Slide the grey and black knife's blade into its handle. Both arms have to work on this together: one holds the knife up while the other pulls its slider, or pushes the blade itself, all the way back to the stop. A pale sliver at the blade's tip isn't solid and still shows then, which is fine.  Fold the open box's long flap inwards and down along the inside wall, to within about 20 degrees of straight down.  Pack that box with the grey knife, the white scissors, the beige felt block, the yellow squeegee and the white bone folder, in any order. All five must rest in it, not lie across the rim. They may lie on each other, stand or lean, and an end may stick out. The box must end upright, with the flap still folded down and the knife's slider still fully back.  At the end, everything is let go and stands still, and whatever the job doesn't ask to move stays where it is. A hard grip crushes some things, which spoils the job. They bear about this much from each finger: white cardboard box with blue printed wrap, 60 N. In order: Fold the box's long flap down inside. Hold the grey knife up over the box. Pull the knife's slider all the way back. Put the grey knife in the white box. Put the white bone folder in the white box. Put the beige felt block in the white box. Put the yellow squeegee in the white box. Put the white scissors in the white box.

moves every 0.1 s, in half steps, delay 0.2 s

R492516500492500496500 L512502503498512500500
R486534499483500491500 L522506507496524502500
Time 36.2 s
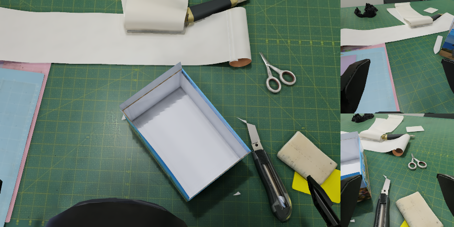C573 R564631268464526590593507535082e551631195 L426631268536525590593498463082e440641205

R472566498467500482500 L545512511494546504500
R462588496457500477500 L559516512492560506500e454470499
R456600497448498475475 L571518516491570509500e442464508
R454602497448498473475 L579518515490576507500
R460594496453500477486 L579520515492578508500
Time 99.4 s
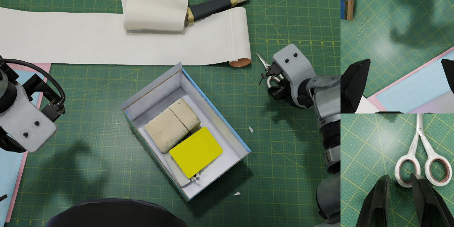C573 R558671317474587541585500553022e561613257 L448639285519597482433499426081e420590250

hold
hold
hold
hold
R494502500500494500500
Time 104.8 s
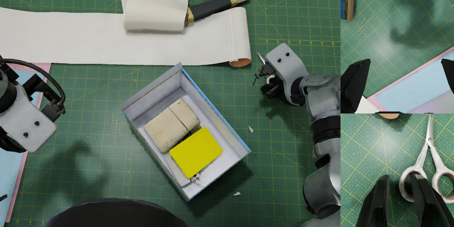C573 R555673319470586542582500557022e558614259 L448639285519597482433499426081e420590250

R502480498
R504476496
R504480494500502500500
R506490494
R504502494498504500500
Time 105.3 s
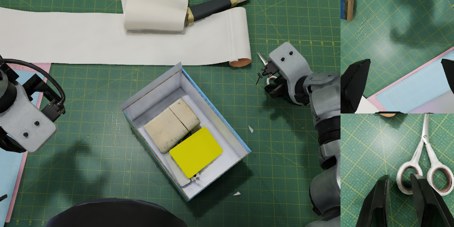C573 R557670318472587541582499557022e559613258 L448639285519597482433499426081e420590250

R502504498
hold
hold
hold
hold
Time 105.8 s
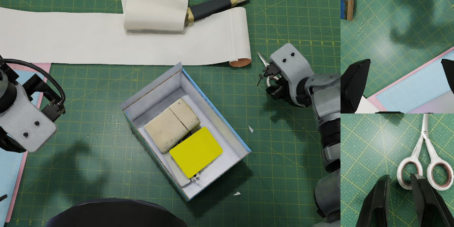C573 R557671317473587540583500556022e560613257 L448639285519597482433499426081e420590250

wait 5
R498502502
R496508504500500502500
R496510504
R498510502
R502512500
R502514498
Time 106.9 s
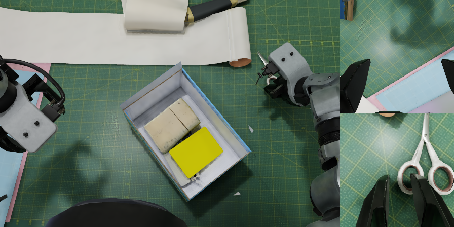C573 R556672318472587541584501555022e559614258 L448639285519597482433499426081e420590250

R502514498
R502512496
R502516496
R502516496
R504518494
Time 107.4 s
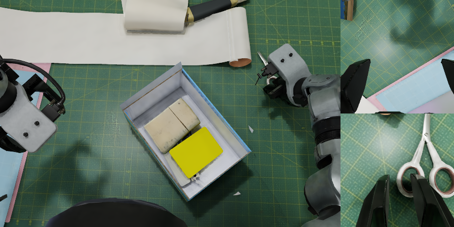C573 R556673319471586542583501555022e557615259 L448639285519597482433499426081e420590250

R503518490
R500500500500500500500
R500500500
hold
hold
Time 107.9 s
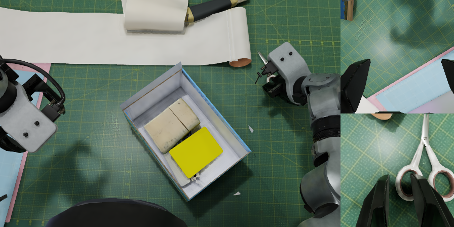C573 R556673320471585543583500555022e556615259 L448639285518597482433499426081e420590250

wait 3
R500504498
R500506498
R500506498500500500478
R500506498500500500478
R500506496498500500491
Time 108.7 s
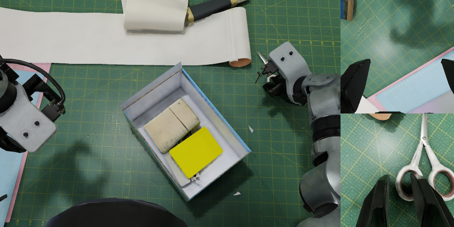C573 R556673320471585544583500555009e556615260 L448639285518597482433499426081e420590250

R502506496498500500495
R502506496498500500495
R500506496498500500495
R500488496
R498470496
